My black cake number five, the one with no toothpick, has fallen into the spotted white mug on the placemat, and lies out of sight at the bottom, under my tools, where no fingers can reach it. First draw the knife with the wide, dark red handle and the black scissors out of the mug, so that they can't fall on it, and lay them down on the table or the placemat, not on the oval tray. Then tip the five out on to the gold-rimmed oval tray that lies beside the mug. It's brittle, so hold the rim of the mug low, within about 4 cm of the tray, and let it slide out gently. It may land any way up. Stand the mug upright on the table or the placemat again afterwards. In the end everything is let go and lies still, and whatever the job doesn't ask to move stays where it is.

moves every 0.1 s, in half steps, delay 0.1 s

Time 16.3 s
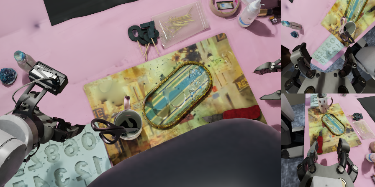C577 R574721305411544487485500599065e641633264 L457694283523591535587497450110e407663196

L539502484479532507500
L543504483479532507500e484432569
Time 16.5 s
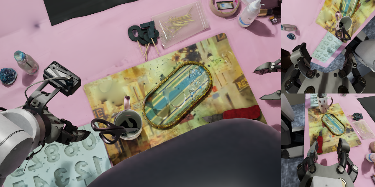C577 R574721305411544487485500599065e641633264 L461694281525593525581494441110e403656203

L543504485479532507500
L523502494489520504500
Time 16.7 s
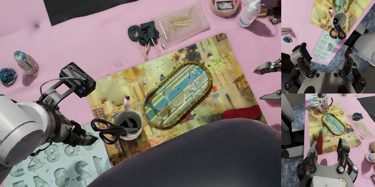C577 R574721305411544487485500599065e641633264 L466695279526596515573491433110e402651209

L521502495491516503500
L526504489486518503500e503460544
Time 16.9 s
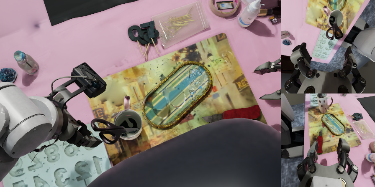C577 R574721305411544487485500599065e641633264 L468695278525596509569489428110e402647214

L529504487487520505500e507458549
L514502497493512505500
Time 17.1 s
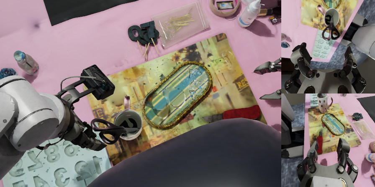C577 R574721305411544487485500599065e641633264 L471696277525597502564485424110e403644218

L511502496494510502500
L513502495494510500500e504472522
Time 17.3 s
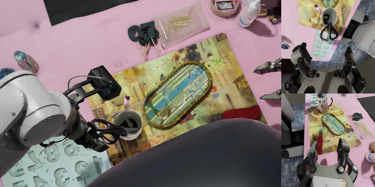C577 R574721305411544487485500599065e641633264 L473696276524597500561485423110e403642220

L515502495494510500500e503464527
L509500497495508504500
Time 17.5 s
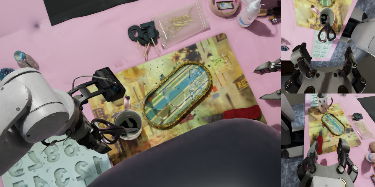C577 R574721305411544487485500599065e641633264 L474696275525597497559482421110e404640222

L511500496495508504500
L513502495494510502500
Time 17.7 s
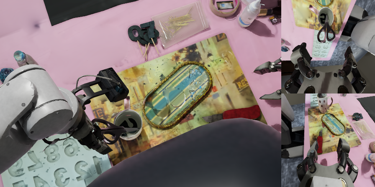C577 R574721305411544487485500599065e641633264 L476696275523597494556482419110e405637225

L511502496494508500500e506464523
L506500498e501462515
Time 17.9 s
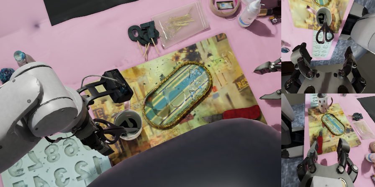C577 R574721305411544487485500599065e641633264 L477697274522597492554481418110e406637226

L495498504
hold
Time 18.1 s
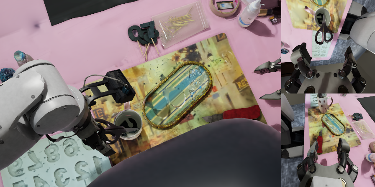C577 R574721305411544487485500599065e641633264 L478697274523597490553479418110e406633228

hold
hold
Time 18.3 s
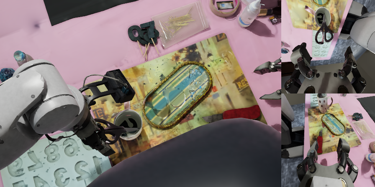C577 R574721305411544487485500599065e641633264 L477697274522597490553479418110e406633228

L508528504499500504500
L515556505499500509500
L517572500497500510500
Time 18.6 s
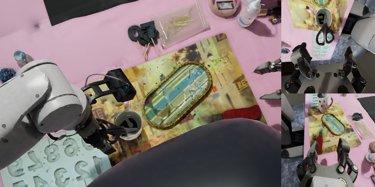C577 R574721305411544487485500599065e641633264 L478700275520597490553481418110e407634230

L515572501496498508500e523498530
L511554500e518482526
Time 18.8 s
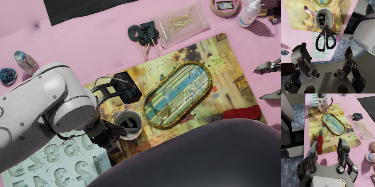C577 R574721305411544487485500599065e641633264 L479705276518598490554482418110e409636232

L498536501
L498528501
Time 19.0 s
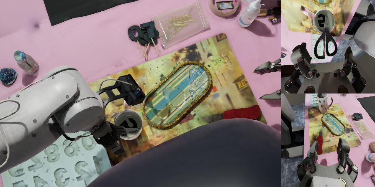C577 R574721305411544487485500599065e641633264 L481712276516598489555481418110e411634234

L500530500
L501520497499502503460e505490509
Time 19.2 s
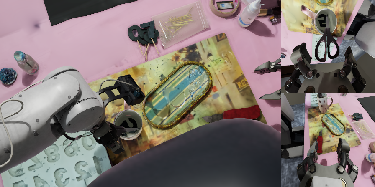C577 R574721305411544487485500599065e641633264 L481714276516598489555482418110e411634235

L499508496499500503460e503484508
L498500501501500502460
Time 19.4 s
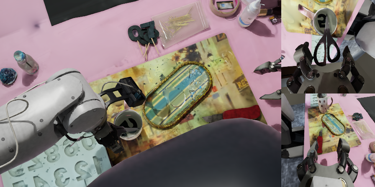C577 R574721305411544487485500599065e641633264 L481716275516598488555482418098e412634235

L498500501500500500460
L498500501500500500460
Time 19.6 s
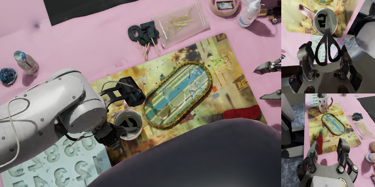C577 R574721305411544487485500599065e641633264 L481716276515598489555482418084e412633236

L498500501500500500460
L493482498502500499490
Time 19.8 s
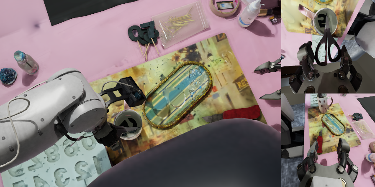C577 R574721305411544487485500599065e641633264 L481716276515598489555482418084e412633236

L486466496504502499490
L481450494509506497490
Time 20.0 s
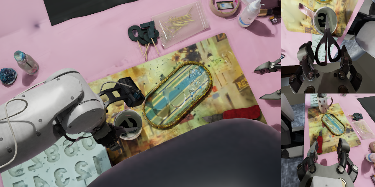C577 R574721305411544487485500599065e641633264 L480714275515598489554482418084e411632235

L478446493513508493490e466454465
L471438491520510491490e454450442
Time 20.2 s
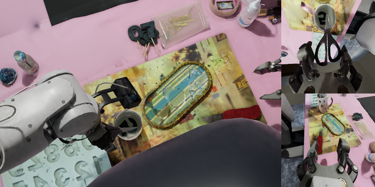C577 R574721305411544487485500599065e641633264 L478709274517598492552484416084e408629232

L462432488528512490490
L462430484530514489490
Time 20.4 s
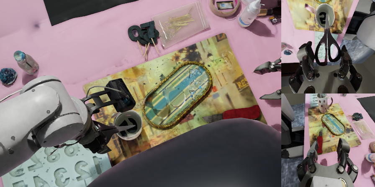C577 R574721305411544487485500599065e641633264 L475703273520598499548489413084e403624226

L465430485529514487490
L480456492519508493490
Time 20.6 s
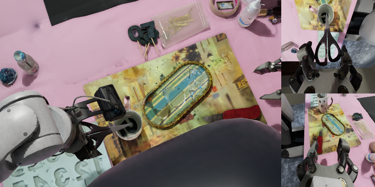C577 R574721305411544487485500599065e641633264 L471696272524597507543496410084e398621217

L491484499508500497490
hold
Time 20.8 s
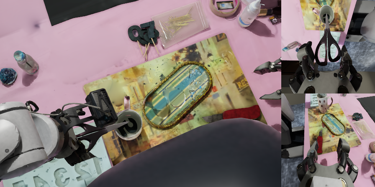C577 R574721305411544487485500599065e641633264 L470693271526596512542500409084e396620211

hold
hold
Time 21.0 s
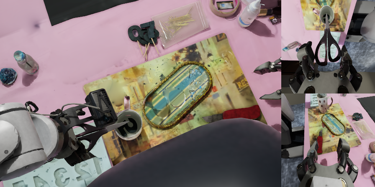C577 R574721305411544487485500599065e641633264 L469693271526596512542500409084e396620210

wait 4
L485510522507492495490
L468518547514486491490
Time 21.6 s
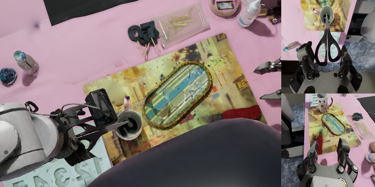C577 R574721305411544487485500599065e641633264 L469693272527595514542501409084e396621210

L459524553511482490490
L459526551511482490490
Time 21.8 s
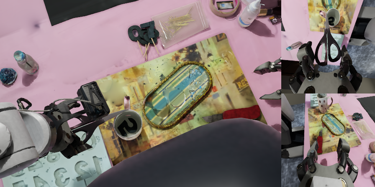C577 R574721305411544487485500599065e641633264 L466694277530593521547505412084e395622207

L458528555513482489490
L459526551513482489490
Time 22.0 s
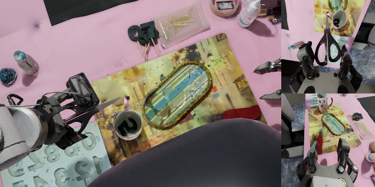C577 R574721305411544487485500599065e641633264 L463696283532591527552507415084e394623205

L460532548513482489490
L459536551512482487490
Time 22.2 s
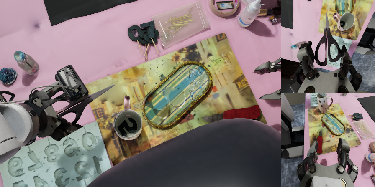C577 R574721305411544487485500599065e641633264 L459699289534587534557509418084e394625204

L462536543511482490490e500532487
L465544538513482489490e502536487
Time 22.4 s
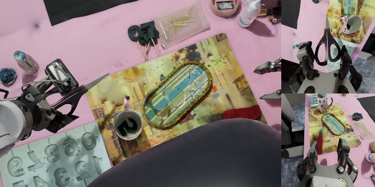C577 R574721305411544487485500599065e641633264 L455702294536584540562511422084e394627203

L471550538514482486490
L469550532511482490490
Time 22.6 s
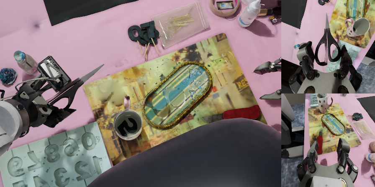C577 R574721305411544487485500599065e641633264 L454704297537581546566512426084e394630202

L477558525511484490490
L483568523513484489490
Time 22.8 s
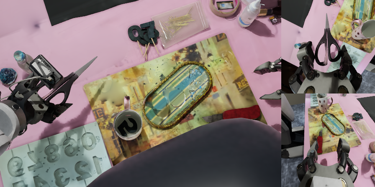C577 R574721305411544487485500599065e641633264 L450710302537576554572513432084e395633201

L483574517509484490490
L489574510509484490490
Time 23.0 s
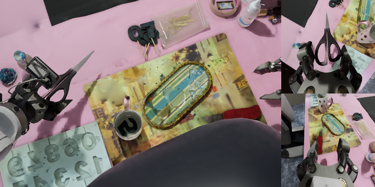C577 R574721305411544487485500599065e641633264 L448716304537571560576513437084e395637201

L491576510511484490490
L493582505509486490490
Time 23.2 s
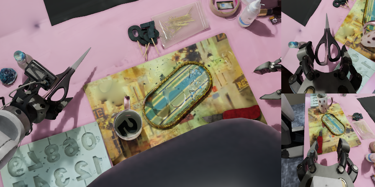C577 R574721305411544487485500599065e641633264 L447722306536567565580514442084e396640202

L492578503509488490490e520556502
L494568502507490491490e522552501
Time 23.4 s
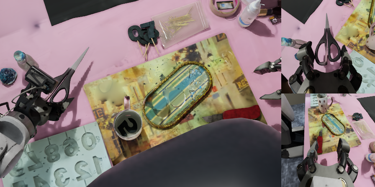C577 R574721305411544487485500599065e641633264 L446730307535563570583513446083e398645203

L495556504506490494490
L496544506505492496490
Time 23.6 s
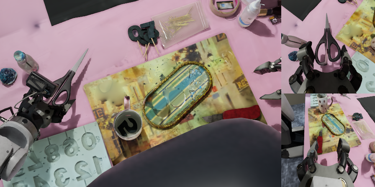C577 R574721306411544487485500599065e641633264 L445736307535560572586512450083e400650203

L498534505503494497490
L497528503503496497490
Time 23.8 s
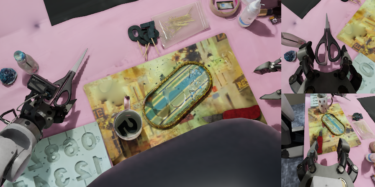C577 R574721306411544487485500599065e641633264 L445740308534558574587511452083e401653203

L499522503
L498520501500498500490
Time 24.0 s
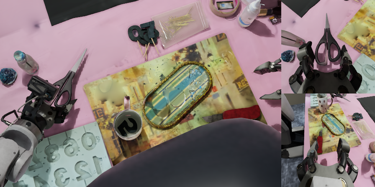C577 R574721306411544487485500599065e641633264 L445742308533557575588511453083e402654204

L501512502
L501510502
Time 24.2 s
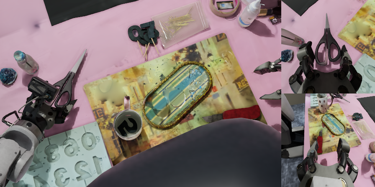C577 R574721306411544487485500599065e641633264 L445743308533557576588511453083e403655204

L500514500
L500518500
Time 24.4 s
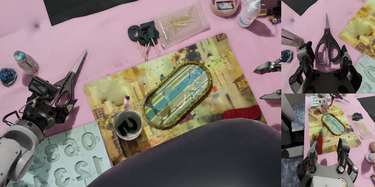C577 R574721306411544487485500599065e641633264 L445744308533556576588511454083e403656205

L501518497
L502510499500500500521
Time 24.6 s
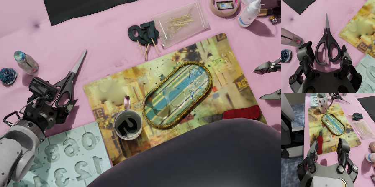C577 R574721306411544487485500599065e641633264 L444746308533556576588511454083e404656205

L502506499500500500521
L502504499500500500518
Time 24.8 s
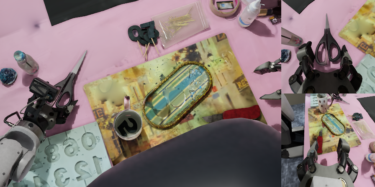C577 R574721306411544487485500599065e641633264 L445746308533556576588511454092e404657205

L499504498
hold
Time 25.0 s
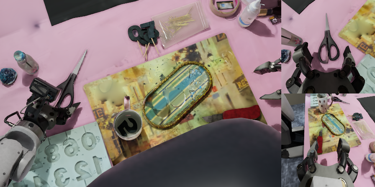C577 R574721306411544487485500599065e641633264 L445746308533556576588511454102e404657205

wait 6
L501466491
L503434480
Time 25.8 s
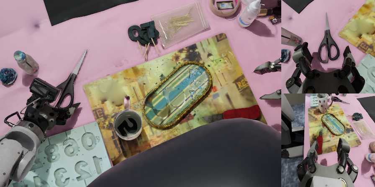C577 R574721306411544487485500599065e641633264 L445746307533557576588511454102e404656204

L516432467507500495518
L531450455509500490518
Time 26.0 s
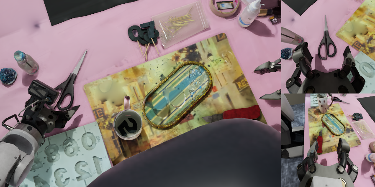C577 R574721306411544487485500599065e641633264 L445742305533557575588511453102e402654202

L537472444507500491512
L541482441507500491500
